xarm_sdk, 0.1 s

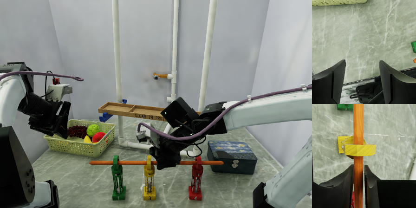R 141 -7 137, 21 66 -72, 95 4 31, 12. L 173 332 230, 65 -16 -74, -24 -97 0, 52. Camera -321 -11 520, 94 3 -35, 3 -100 0
right.set_servo_cartesian([141.5, -6.6, 136.6, 156.5, -38.1, 107.1])
right.set_gripper_position(118)
left.set_servo_cartesian([172.9, 332.4, 230.3, -179.8, -42.2, -14.0])
left.set_gripper_position(495)

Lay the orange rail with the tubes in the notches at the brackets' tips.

right.set_servo_cartesian([140.1, -8.8, 148.1, 157.4, -37.5, 106.5])
right.set_gripper_position(0)
left.set_servo_cartesian([173.0, 332.3, 230.4, -179.7, -42.4, -14.1])
left.set_gripper_position(496)
